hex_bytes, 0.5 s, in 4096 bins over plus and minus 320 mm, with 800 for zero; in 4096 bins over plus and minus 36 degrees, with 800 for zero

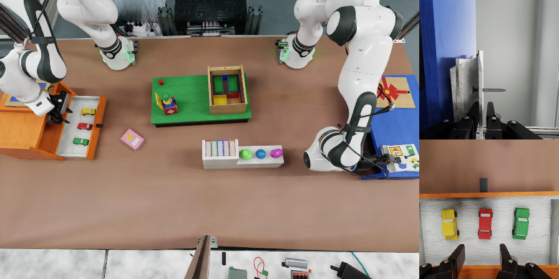R -681 896 418, 0 100 0, -5 0 -100, 50. L 729 834 189, 100 0 1, 0 -100 0, 13. Camera 1049, -1 95 32, 100 1 0

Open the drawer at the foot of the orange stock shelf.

80080080080080080070E7FB8136CA853800803D8A
